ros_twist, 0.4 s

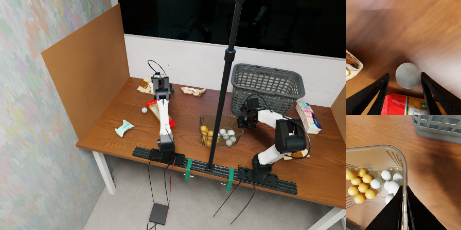R 279 -135 122, 47 26 -85, 29 -95 -14, 7. L 504 409 25, 30 -12 -95, -67 -73 -12, 60. Camera -691 41 1022, 71 18 -68, 25 -97 0

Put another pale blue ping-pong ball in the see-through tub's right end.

right_twist: {linear: {x: 0.000, y: 0.000, z: 0.000}, angular: {x: 0.00, y: 0.00, z: 0.00}}
right_gripper: {position: 0.000}
left_twist: {linear: {x: 0.001, y: 0.000, z: -0.002}, angular: {x: 0.01, y: 0.01, z: 0.01}}
left_gripper: {position: 0.045}
